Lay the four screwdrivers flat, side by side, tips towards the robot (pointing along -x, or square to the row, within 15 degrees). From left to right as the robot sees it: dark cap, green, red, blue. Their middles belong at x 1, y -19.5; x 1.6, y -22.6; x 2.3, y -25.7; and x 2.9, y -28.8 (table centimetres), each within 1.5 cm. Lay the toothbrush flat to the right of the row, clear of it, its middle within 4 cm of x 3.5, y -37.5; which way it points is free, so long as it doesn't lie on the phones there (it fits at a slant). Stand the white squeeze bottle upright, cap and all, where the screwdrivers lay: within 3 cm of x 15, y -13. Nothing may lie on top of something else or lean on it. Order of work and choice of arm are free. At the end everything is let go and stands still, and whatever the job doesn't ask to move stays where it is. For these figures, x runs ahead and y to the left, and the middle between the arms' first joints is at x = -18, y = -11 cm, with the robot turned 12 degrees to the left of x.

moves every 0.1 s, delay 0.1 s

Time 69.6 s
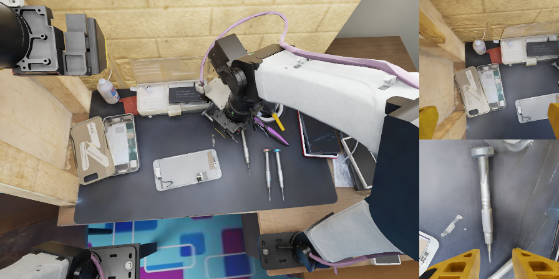C569 R515634307493599510570498572027 L447563301496587549600501507094

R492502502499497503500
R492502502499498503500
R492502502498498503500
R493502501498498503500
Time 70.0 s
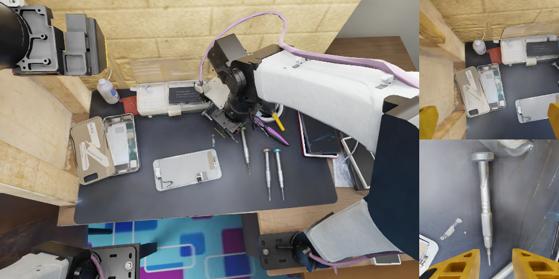C569 R515634307492599510569498572027 L447563301496587549600501507094

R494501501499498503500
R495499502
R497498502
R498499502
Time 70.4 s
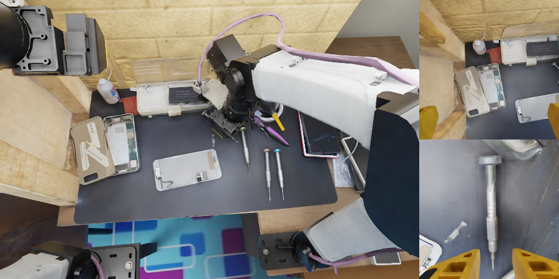C569 R513635307490599509568501573027 L447563301496587549600501507094

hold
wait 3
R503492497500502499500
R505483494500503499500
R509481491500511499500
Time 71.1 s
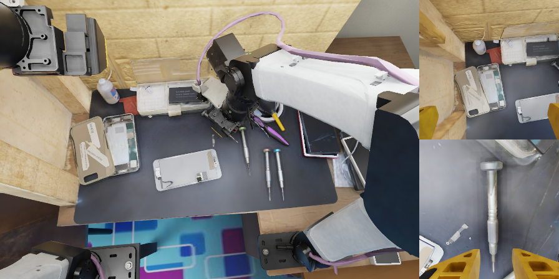C569 R513634307489599509568501573027 L447563301496587549600501507094

R512480487500519500500
R516483482501525500500
R521490476500528498500
R524497472498529497500
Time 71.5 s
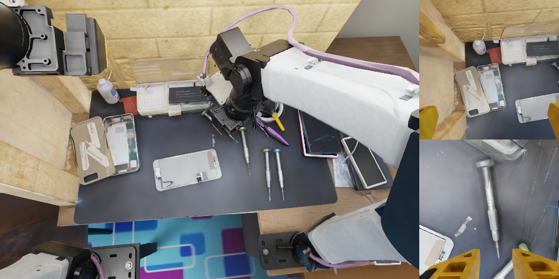C569 R515629304488599512580502560027 L447563301496587549600501507094

R524499472498530497500
R524500474499530497500
R524500475500530497500
R519500482500523497500
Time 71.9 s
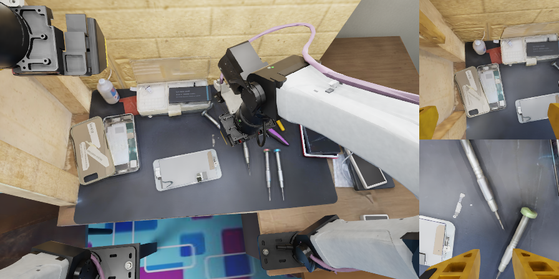C569 R520629297492599512593503537027 L447563301496587549600501507094

R517503484501523497500
R516505486501522497500
R515506487501520497500
R512506491501514497500
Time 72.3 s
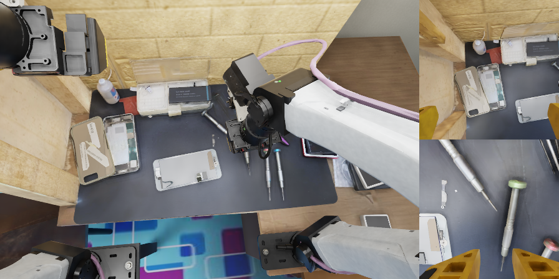C569 R523630292496599512598502518027 L447563301496587549600501507094

R510506495502509498500
R509508495502506498500
R509508496503505498500
R509507497503504498500
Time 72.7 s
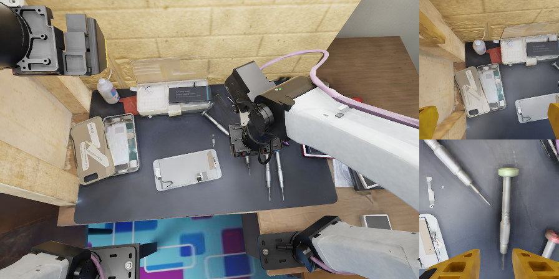C569 R524633291497599511599502513027 L447563301496587549600501507094

R508506498503503498500
R507503499503503498500
R507501499503503498500
R507500499503503497500
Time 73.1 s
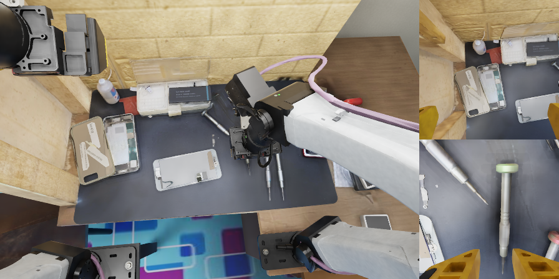C569 R524634290496599511599502512027 L447563301496587549600501507094

R508500498502503497500
R508500498502502497500
R508500498502502497500
R506500498502502498500
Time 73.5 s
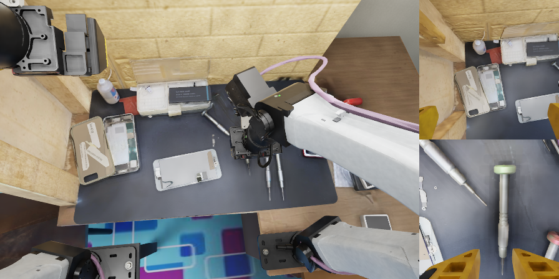C569 R525634290498599512599501511027 L447563301496587549600501507094

R504500499
R502500500
hold
hold
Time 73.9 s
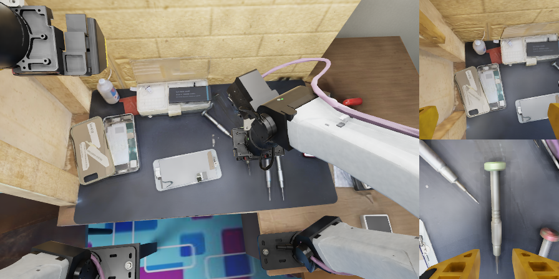C569 R526634290499599514600500509027 L447563301496587549600501507094

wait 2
R501508501
R502516502
R502522503
R501525505
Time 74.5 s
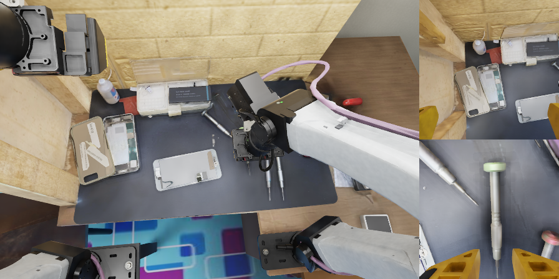C569 R526637290499599514600500509027 L447563301496587549600501507094

R500522506
R499517507
R499512506
R500509506
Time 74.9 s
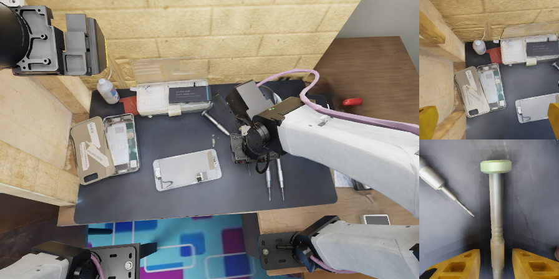C569 R526642290499599514600500509027 L447563301496587549600501507094

R500508505
R500508506
R500508506500499500473
R500508506500499500473
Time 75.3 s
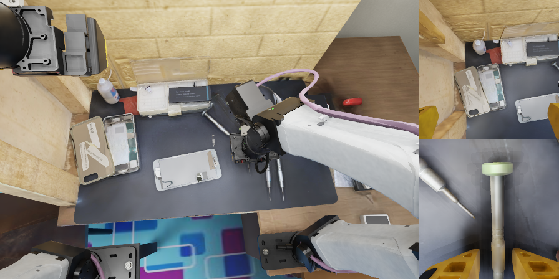C569 R525642291499599515600500510012 L447563301496587549600501507094

R501508504499500500488
R501508502498500499491
R501508502498500499491
R501508502498500500491
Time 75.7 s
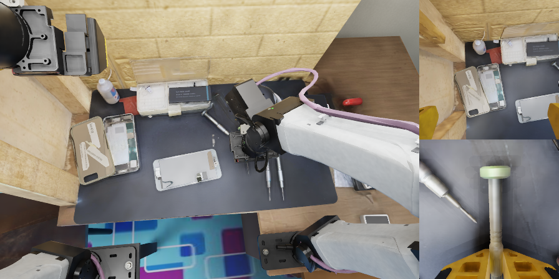C569 R525642291499599515600500510010 L447563301496587549600501507094

R501498502
R501488502
R501474498
R501461495
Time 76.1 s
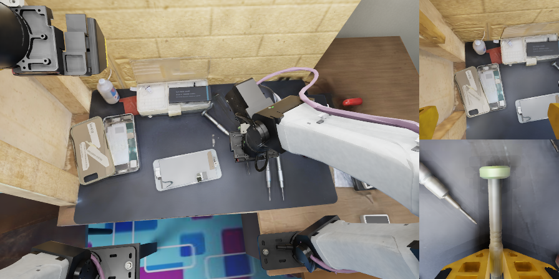C569 R526641292499599514600500509010 L447563301496587549600501507094

R500466495
R501477494
R502491493497500499491
R502495494497500499491
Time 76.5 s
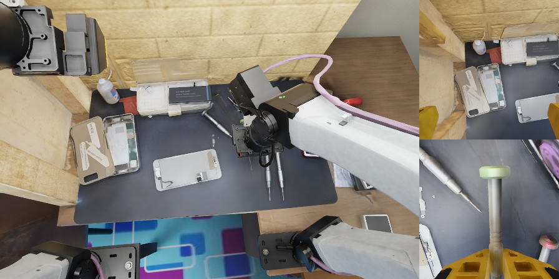C569 R526633292498599516600500509010 L447563301496587549600501507094

R500495497
R500495499
R499495500
R498495501
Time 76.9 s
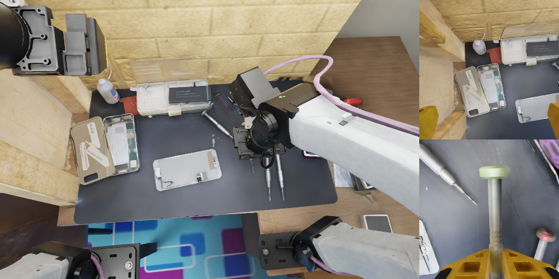C569 R526633290499599514600499509010 L447563301496587549600501507094

R498496501
R499497501
hold
hold
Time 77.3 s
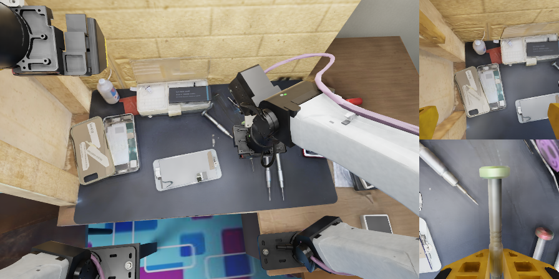C569 R526632291499599514600500509010 L447563301496587549600501507094

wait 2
R505499486500502500491
R510498473500505500491
R511500472500505500491
R515509465497507498491
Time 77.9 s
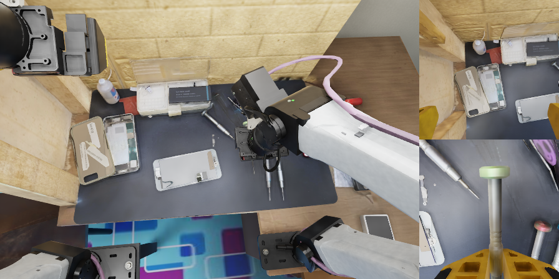C569 R527629287497598517600502507010 L447563301496587549600501507094

R516516465496508497491
R515517467497507497491
R513519476498506497491
R510521485499504497491
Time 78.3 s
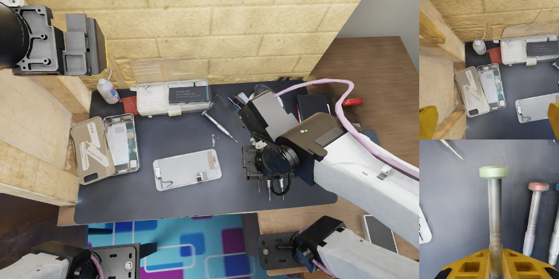C569 R530632277497599515600503502010 L447563301496587549600501507094

R509523489499503497491
R506521495
R503517499
R502516501
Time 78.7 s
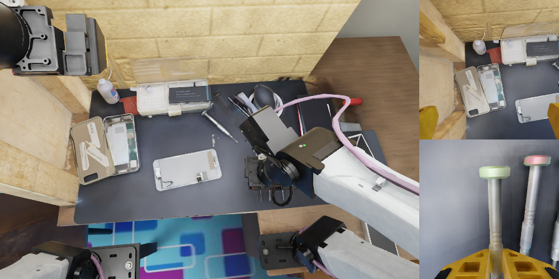C569 R531637275498599514600502499010 L447563301496587549600501507094

R503517500
R504518499
R504515499500500497491
R503511501500500497514
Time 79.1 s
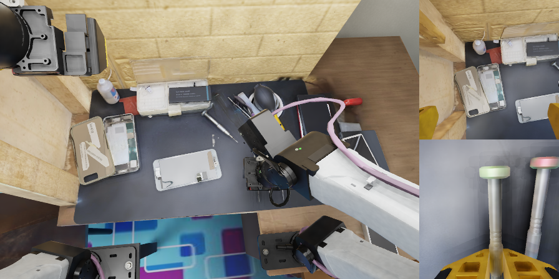C569 R531640275498599514600502499010 L447563301496587549600501507094

R503509502500500497508
R504508501500500497506
R504507500500500497500
R504506500
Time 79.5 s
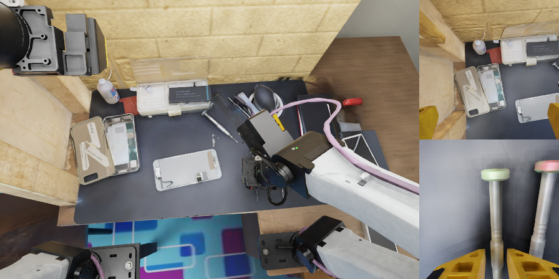C569 R530640276498599514600502499018 L447563301496587549600501507094

R505506499500500497500
R505506499499500497500
R505506499499500497500
R504505498
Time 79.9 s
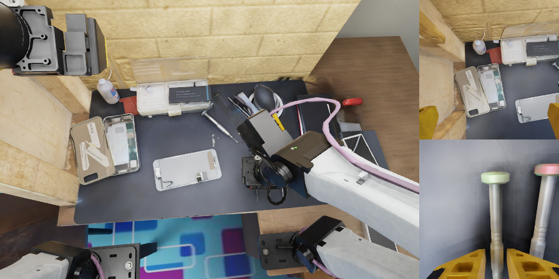C569 R531641276499599514600501499018 L447563301496587549600501507094

R503503498
R502502498
hold
hold
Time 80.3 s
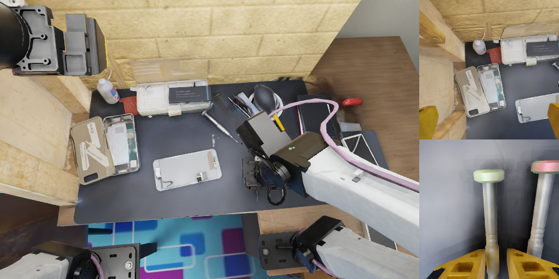C569 R532642275500599514600500499018 L447563301496587549600501507094

hold
R500486499
R500471500
R496460506501498500500
R492456513501496501500
R490467516500488500500
R489479515498482499500
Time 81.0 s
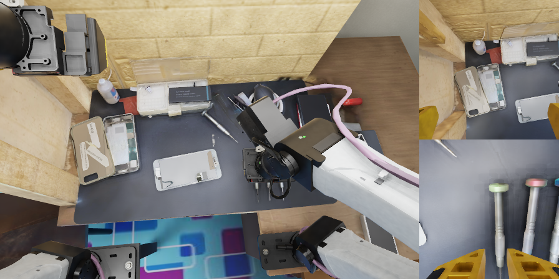C569 R529630280498598518600501503018 L447563301496587549600501507094

R486490519497477498500
R482494524497475499500
R478494529498474501505
R476493532500473503505
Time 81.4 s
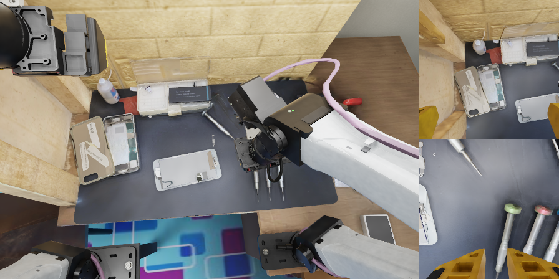C569 R526630286500599513597497525019 L447563301496587549600501507094

R474493534500473504509
R473493535501473505506
R472494535501472505500
R473494533501474505500
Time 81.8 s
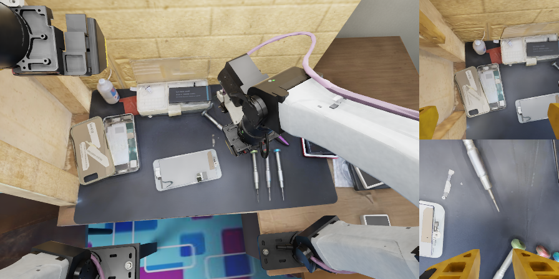C569 R520630296497599512588497548027 L447563301496587549600501507094

R479494524500480504500
R482497521500481504500
R484499517499482504500
R485501517499483504500
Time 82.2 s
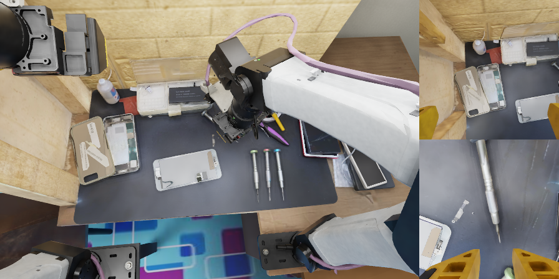C569 R516630303494599511577497564027 L447563301496587549600501507094

R487499513499487504500
R489500509500492504500
R490501508500495505500
R490503508500497505500
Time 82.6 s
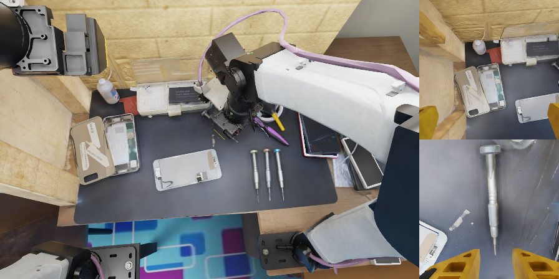C569 R515632305493599510570498572027 L447563301496587549600501507094

R490505507499498504500
R491506507499498504500
R491505506499499504500
R492502506500499505500
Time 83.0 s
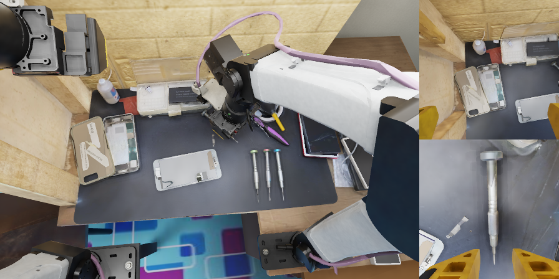C569 R514634306493599509568498573027 L447563301496587549600501507094

R492500505500499505500
R493499503499499504500
R494499501498500504500
R495499501498500504500
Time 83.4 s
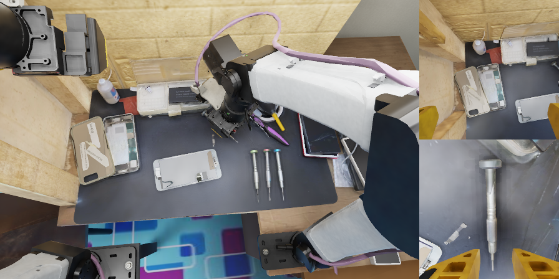C569 R513635307492599511568497573027 L447563301496587549600501507094

R495499501498500504500
R496499501499500503500
R496498502
R497497502
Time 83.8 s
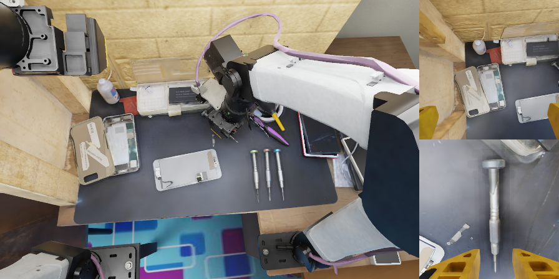C569 R513635307490599509568500573027 L447563301496587549600501507094

R498498502
hold
hold
hold
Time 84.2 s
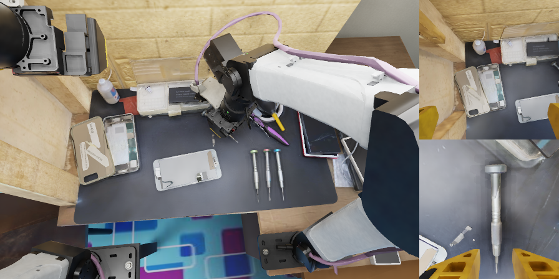C569 R512634307489599509568501573027 L447563301496587549600501507094

R499507502
R498515503
R497521503
R497524502
R499522499
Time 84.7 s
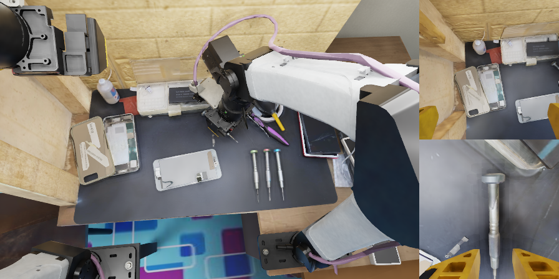C569 R511639309489599510568501573027 L447563301496587549600501507094

R500520498
R500514497
R500511498
R500508497
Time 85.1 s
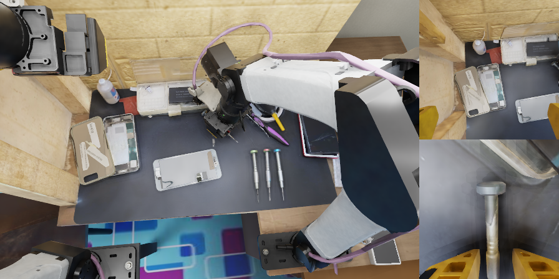C569 R510642310489599510568501573027 L447563301496587549600501507094

R499508498
R499508498499500499495
R500508498499500499495
R500508498499500499494
R500508497498500499494
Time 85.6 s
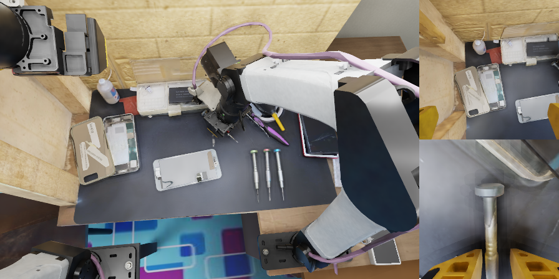C569 R510642310489599510568500573022 L447563301496587549600501507094

R500508497498500499494
R500508496498500499494
R501508495498500499494
R502508495498500499494
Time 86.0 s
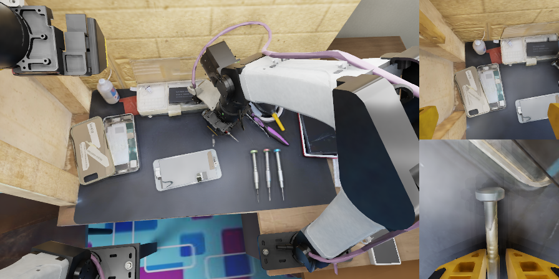C569 R510642311488599511568500573014 L447563301496587549600501507094

R502508494498500499495
R503508494498500499495
R503508494498500498495
R503507494498500498495
